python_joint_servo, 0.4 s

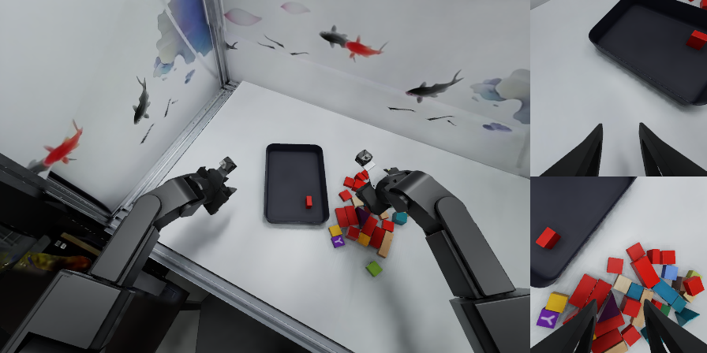R joints 0 22 9 -97 -11 24 63, 487 -239 128, 44 9 -89, 56 -81 19, 45. L joints 3 -19 -18 90 6 -33 -37, 505 122 119, 52 -46 -72, -77 -62 -16, 35. Torso joints 0. Base. Camera 218 24 682, 49 0 -87, 0 -100 0
right.servo_j([0.007, 0.390, 0.160, -1.690, -0.192, 0.414, 1.103])
right.gripper.move(0.045)
left.servo_j([0.055, -0.331, -0.313, 1.568, 0.108, -0.573, -0.651])
left.gripper.move(0.035)
torso.move(0.000)
base.move(0.000, 0.000, 0.000)

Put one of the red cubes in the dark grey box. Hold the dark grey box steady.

right.servo_j([0.011, 0.439, 0.228, -1.696, -0.263, 0.524, 1.237])
right.gripper.move(0.046)
left.servo_j([0.125, -0.340, -0.442, 1.537, 0.122, -0.746, -0.663])
left.gripper.move(0.036)
